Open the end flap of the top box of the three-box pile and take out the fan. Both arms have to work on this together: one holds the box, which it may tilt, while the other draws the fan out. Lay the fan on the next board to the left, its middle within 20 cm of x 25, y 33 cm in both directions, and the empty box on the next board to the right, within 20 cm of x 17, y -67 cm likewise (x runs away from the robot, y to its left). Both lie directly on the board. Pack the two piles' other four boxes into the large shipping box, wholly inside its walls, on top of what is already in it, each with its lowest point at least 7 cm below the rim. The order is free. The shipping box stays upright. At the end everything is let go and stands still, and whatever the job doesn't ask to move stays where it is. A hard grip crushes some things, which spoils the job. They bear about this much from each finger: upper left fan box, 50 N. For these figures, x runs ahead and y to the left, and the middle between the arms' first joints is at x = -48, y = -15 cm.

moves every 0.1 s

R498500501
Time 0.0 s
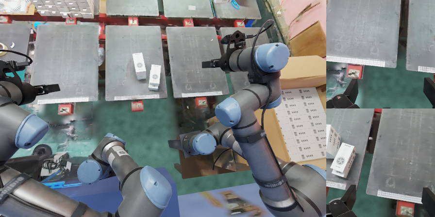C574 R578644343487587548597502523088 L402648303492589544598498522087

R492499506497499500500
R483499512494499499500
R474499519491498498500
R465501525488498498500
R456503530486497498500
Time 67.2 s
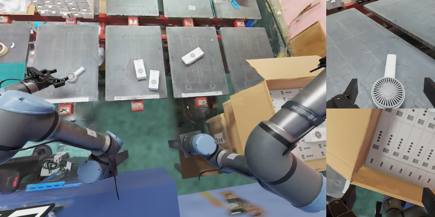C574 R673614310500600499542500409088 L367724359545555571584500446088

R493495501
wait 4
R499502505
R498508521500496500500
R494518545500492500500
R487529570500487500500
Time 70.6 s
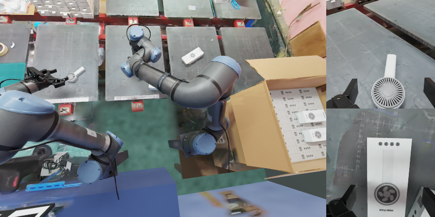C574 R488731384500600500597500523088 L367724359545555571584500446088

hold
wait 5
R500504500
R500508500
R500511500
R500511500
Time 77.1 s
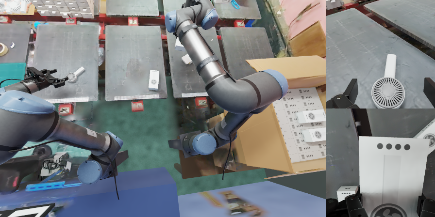C574 R555686408500600500599500487063 L367724359545555571584500446088

R615428486500517500490
R632418465500520500490
R617427468501518500490
R607430450500518500490
R611424427500520500490
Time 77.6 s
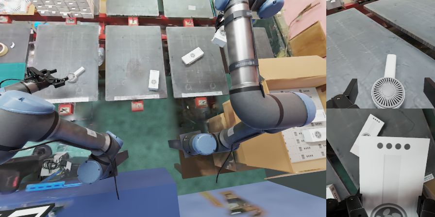C574 R611650392500600499591500458063 L367724359545555571584500446088

R598433435500517500490
R580440425500516500490
R575439409500517500490
R565446420500515500490
R545456422500513500490
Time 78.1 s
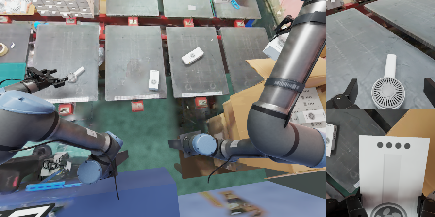C574 R648621357500600500577500436063 L367724359545555571584500446088

R537459419500513500490
R540450399501517500490
R523464424500512500490
R511479453500507500490
R504491480
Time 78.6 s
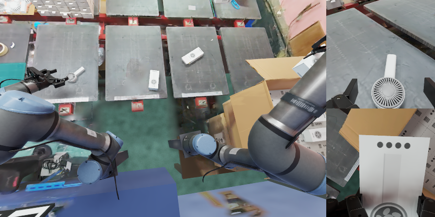C574 R660605323500600500563500423063 L367724359545555571584500446088

R501499495
hold
hold
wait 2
R505505500500501500490
R520516496500504500490
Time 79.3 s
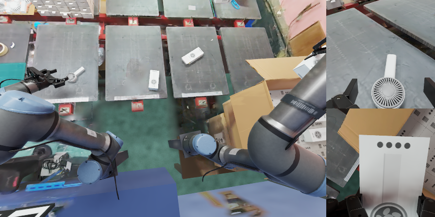C574 R661605322500600500563500422063 L367724359545555571584500446088

R540533488500509500490
R559550476500513500490
R571566461500516500490
R576579444500518500490
R573588427500520500490
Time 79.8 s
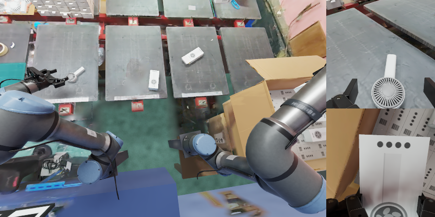C574 R687629309500600500546500411063 L367724359545555571584500446088

R563592413500520501490
R549591405500519501490
R532584405500517500490
R518573415500515500490
R507556432500512500490
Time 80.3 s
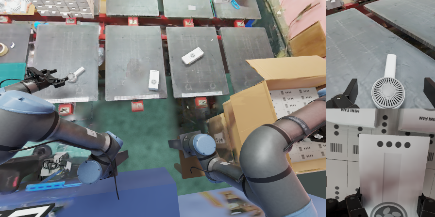C574 R708671265500600500516500401063 L367724359545555571584500446088

R502536457500508500490
R499516481500503500490
R500503496
hold
hold
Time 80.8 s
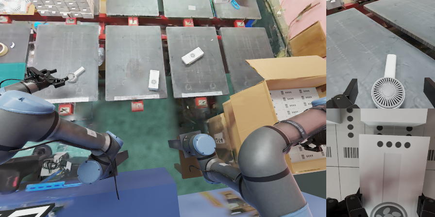C574 R708678257500600500512500401063 L367724359545555571584500446088

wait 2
R500504500
R500507500
R500508500
R500505500
R500503500500501500526
R500501500500501500526
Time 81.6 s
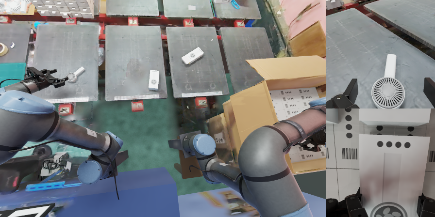C574 R709680257500600500512500401063 L367724359545555571584500446088

R499501500500501500526
R499500500500500500521
R499487500500500500508
R500474500
R497455505500499500500
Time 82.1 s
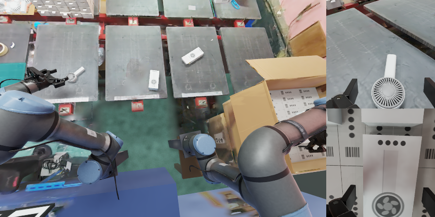C574 R708676257500600500511500401088 L367724359545555571584500446088

R493447509500498500500
R483446521500495500500
R475453529500493500500
R468459538500492500500
R467461539500492500500
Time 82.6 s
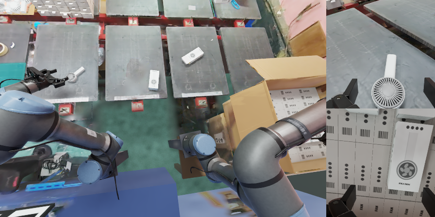C574 R699652269499600500520500402088 L367724359545555571584500446088

R467463540500491500500
R467464539500491500500
R467464540500491500500
R466463540500492500500
R466463540500491499500
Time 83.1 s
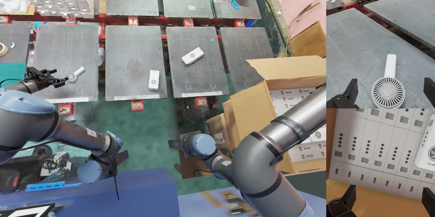C574 R685637285499600500532500405088 L367724359545555571584500446088

R466463539500491499500
R467464539500491500500
R467464539500492500500
R468465539500492500500
R468466538500492500500
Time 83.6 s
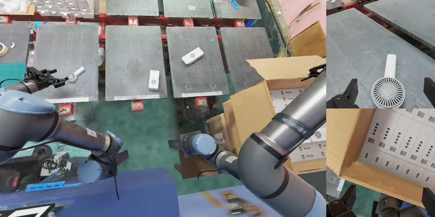C574 R668619305500600500546500411088 L367724359545555571584500446088

R475473531500493500500
R480479524500495500500
R490489512
R495495505
hold
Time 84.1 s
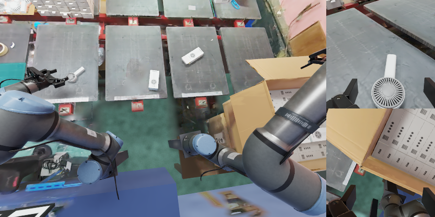C574 R662612313500600500551500414088 L367724359545555571584500446088

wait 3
R499503505500499500500
R497510520500497500500
R491522542500494500500
R482535565500491500500
R470547582500488500500
R455558594500485500500
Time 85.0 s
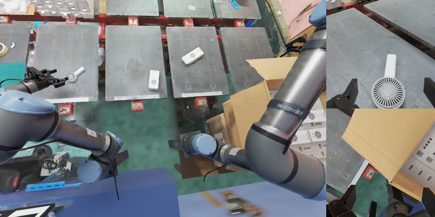C574 R654626338500600500562500421088 L367724359545555571584500446088

R437569600500483500500
R416579599500481500500
R441553562500488500500
R429557555500487500500
R408569555500485500500
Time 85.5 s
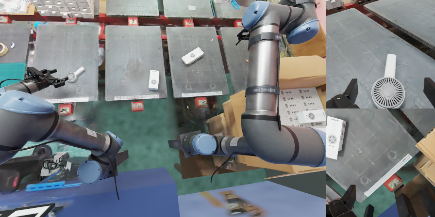C574 R628650369500600500577500436088 L367724359545555571584500446088

R417561546499486500500
R412563533499487500500
R396573524500485500500
R407564519500486500500
R410561505500487500500
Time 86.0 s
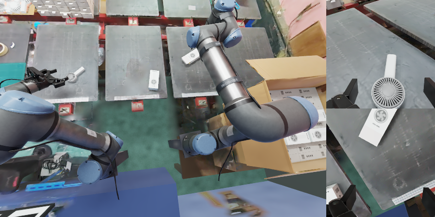C574 R579685387500600500591500458088 L367724359545555571584500446088

R400568493500485500500
R412559492500487500500
R423554482500488500500
R421556473500488500500
R401572457500484500500
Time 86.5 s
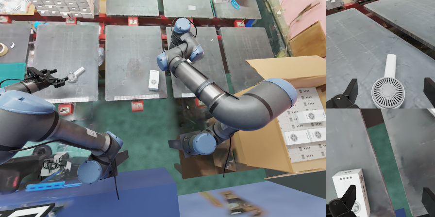C574 R538713379500600500598500479088 L367724359545555571584500446088

R420560455500486500500
R439549458500488500500
R457535467500491500500
R476522479500495500500
R490510491
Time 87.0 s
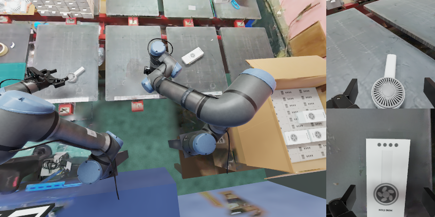C574 R515731364500600500600500494088 L367724359545555571584500446088

R498503498
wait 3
R500504500
R500508500
R500512500
R500512500499499500500
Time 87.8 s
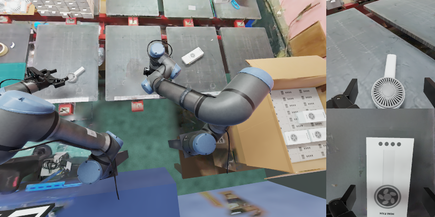C574 R515733363500600500600500494088 L367724359545555571584500446088

R500512500
R500512500
R500510501
R501510500
R501509500
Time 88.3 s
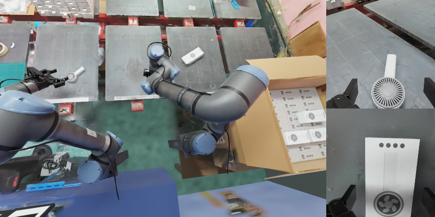C574 R514739364500600500600500495088 L367724359545555571584500446088

R501509500
R501509500
R501509500
R501509500
R501509500
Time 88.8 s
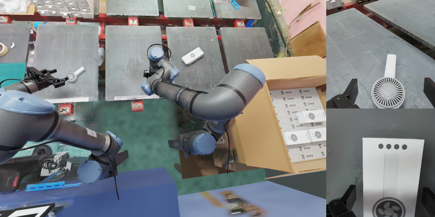C574 R514742364500600500600500495088 L367724359545555571584500446088

R501509500
R501509500
R501509500
R501506500
R501503500500500499460
